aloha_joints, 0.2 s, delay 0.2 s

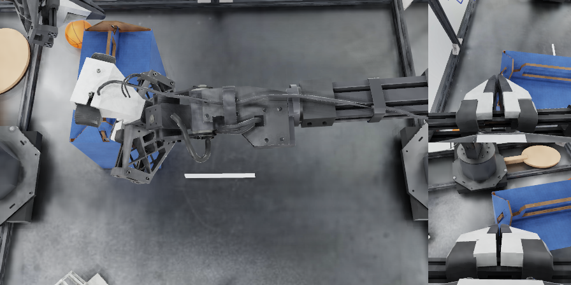R joints 1 25 -19 -14 43 19, 18 158 223, 13 67 -73, 98 -20 0, 0. L joints 69 -19 42 -62 55 95, 242 207 221, 9 -81 -58, -99 -12 1, 0. Camera -173 -7 781, 30 2 -95, 0 -100 -2
[1.205, -0.330, 0.728, -1.082, 0.958, 1.650, 0.00, 0.019, 0.437, -0.339, -0.240, 0.752, 0.340, 0.00]

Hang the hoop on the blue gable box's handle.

[1.227, -0.288, 0.697, -1.086, 0.967, 1.674, 0.00, 0.050, 0.444, -0.345, -0.256, 0.763, 0.369, 0.00]
